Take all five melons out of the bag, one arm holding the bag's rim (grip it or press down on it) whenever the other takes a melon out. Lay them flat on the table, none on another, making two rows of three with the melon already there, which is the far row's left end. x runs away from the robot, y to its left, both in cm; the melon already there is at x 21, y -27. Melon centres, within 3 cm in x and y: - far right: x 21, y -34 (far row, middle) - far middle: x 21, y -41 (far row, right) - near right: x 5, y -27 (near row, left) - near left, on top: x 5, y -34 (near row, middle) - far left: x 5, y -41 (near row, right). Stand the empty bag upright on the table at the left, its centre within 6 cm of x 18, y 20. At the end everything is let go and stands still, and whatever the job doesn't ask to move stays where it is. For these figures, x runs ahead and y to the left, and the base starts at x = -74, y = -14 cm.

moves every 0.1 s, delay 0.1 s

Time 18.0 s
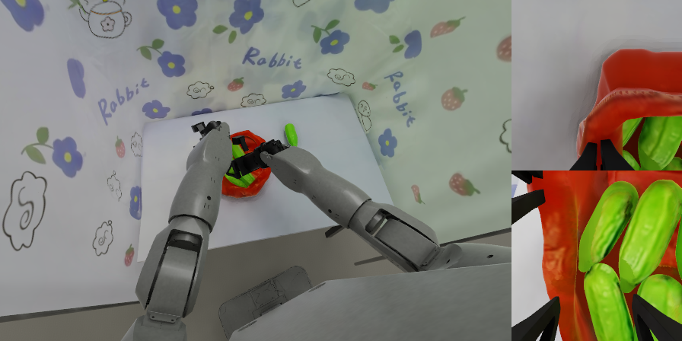C566 R478717350433574506563552558059e579645266 L454713361470594514581517556002e467629250 E474565

hold
hold
hold
hold
hold
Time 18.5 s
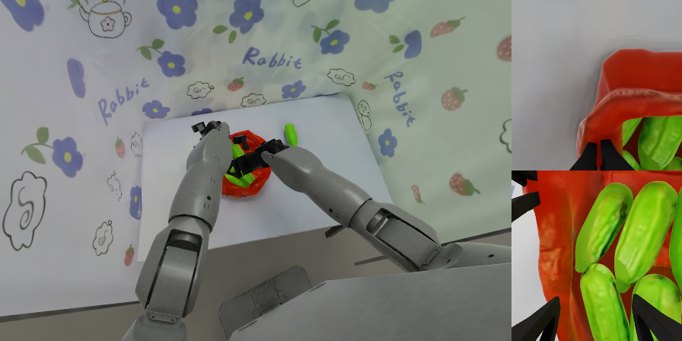C566 R478717350433574506563552557059e580645266 L454713361470594514581517557002e467629250 E474565

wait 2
R509501503504500495500
R518503505507500490500
R514501502505499493500
R514505499502499493500
R515508498502500491500e510497504
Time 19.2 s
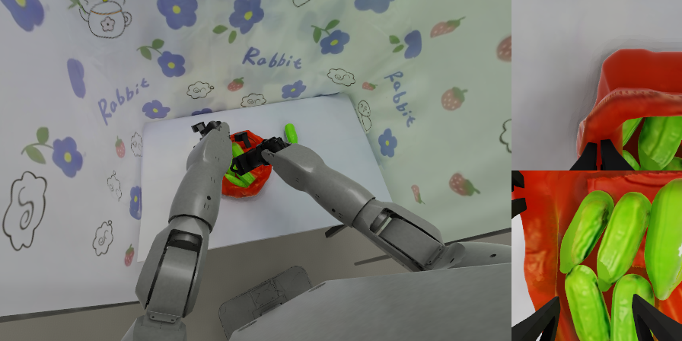C566 R483717353441580512568541561059e582644266 L454713361470594514581517557002e467629250 E474565

R515507500502500491500e511496506
R511503502501500494500
R508501506501501495500
R504502504501500496500
R503504502500500496500e502495510
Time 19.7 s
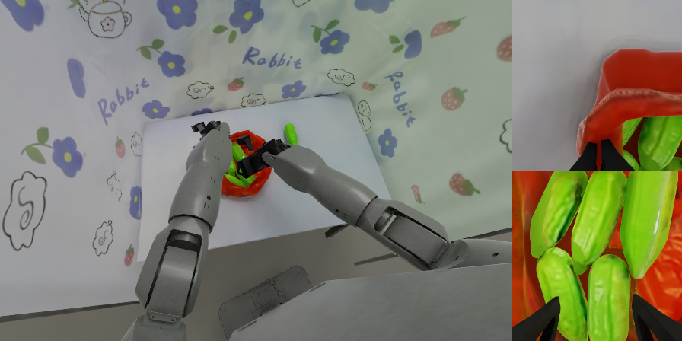C566 R488721353451586514573532561059e584644268 L454713361470594514581517557002e467629250 E474565

R503506501499500495500e503495512
R505505503499500496500
R506502506501501497500
R503501502
Re502497504
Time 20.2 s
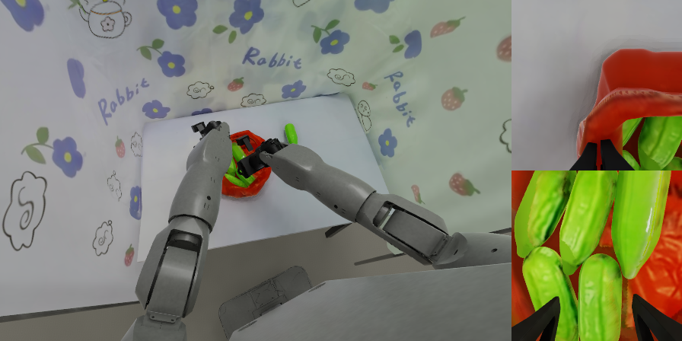C566 R489723354456588514574527561059e584643271 L454713361470594514581517557002e467629250 E474565

Re502497504
R502500501
R502499502
hold
hold
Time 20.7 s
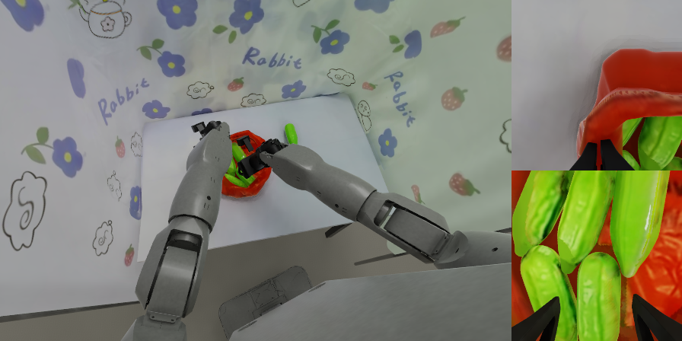C566 R490723354456589514575527561059e585642272 L454713361470594514581517557002e467629250 E474565

hold
R498506500
R497513501
R497510500
R494508499
R492508499e497495510
R493508499e497495511
